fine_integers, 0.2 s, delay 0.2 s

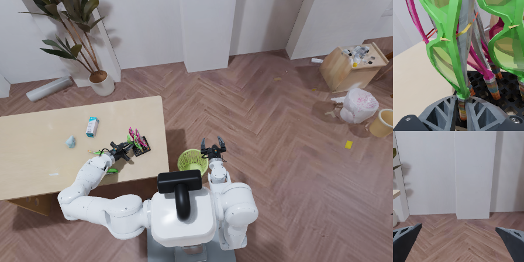R 478 -179 75, 99 3 -13, 2 -100 -4, 85. L 512 310 47, 69 -60 -40, -71 -65 -25, 10. Camera -193 -44 1326, 51 -3 -86, -10 -99 -2
47769,-17853,7536,-23335,124,-20382,8480,51233,31003,4689,21512,-11671,15614,980

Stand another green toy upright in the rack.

47769,-17853,7536,-23335,124,-20382,8480,51148,31101,4185,21835,-10919,14248,0
